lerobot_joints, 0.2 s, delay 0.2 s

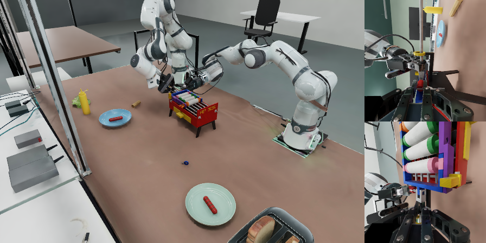R joints 3 26 34 -111 12 97 -52, 309 -190 157, -71 1 -70, 70 -8 -71, 8. L joints -90 65 -3 -66 82 81 -45, 260 -155 151, 98 17 -2, -1 -6 -100, 15. Camera 1126 908 806, -53 -65 -55, -78 63 0
{"right_j1.pos": 2.7, "right_j2.pos": 26.4, "right_j3.pos": 33.7, "right_j4.pos": -110.5, "right_j5.pos": 12.3, "right_j6.pos": 96.6, "right_j7.pos": -51.8, "right_grip.pos": 9, "left_j1.pos": -89.7, "left_j2.pos": 65.0, "left_j3.pos": -3.0, "left_j4.pos": -65.9, "left_j5.pos": 82.1, "left_j6.pos": 80.7, "left_j7.pos": -44.8, "left_grip.pos": 18}

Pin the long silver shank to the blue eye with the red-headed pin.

{"right_j1.pos": 2.7, "right_j2.pos": 26.4, "right_j3.pos": 33.7, "right_j4.pos": -110.5, "right_j5.pos": 12.3, "right_j6.pos": 96.6, "right_j7.pos": -51.8, "right_grip.pos": 0, "left_j1.pos": -89.5, "left_j2.pos": 65.2, "left_j3.pos": -2.6, "left_j4.pos": -65.7, "left_j5.pos": 82.3, "left_j6.pos": 81.2, "left_j7.pos": -44.6, "left_grip.pos": 0}
